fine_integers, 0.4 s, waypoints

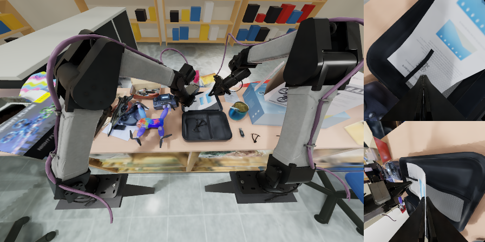R 428 -183 67, -2 67 -74, 0 -74 -67, 2. L 400 -58 19, 28 -35 -89, -68 -73 7, 0. Camera -21 -3 458, 57 -2 -82, -2 -100 1
42760,-18337,6691,-24031,-71,203,170,40027,-5780,1901,26573,-10192,5852,0

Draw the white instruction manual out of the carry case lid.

42626,-17959,6647,-23971,-66,293,0,39027,-4380,-537,27130,-10326,4949,0
